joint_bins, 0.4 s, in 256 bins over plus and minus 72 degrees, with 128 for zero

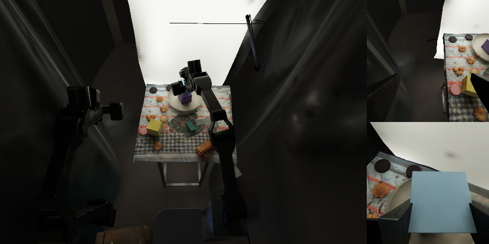R joints 14 140 131 -37 -6 -6, 615 -81 132, 64 26 -72, 38 -93 0, 46. L joints -1 70 74 -44 0 0, 356 247 291, 77 -1 -64, -1 -100 1, 86. Camera -115 -41 922, 54 -3 -84, -2 -100 2

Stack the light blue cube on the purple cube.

128 128 122 133 128 128 6 128 128 128 128 128 128 255
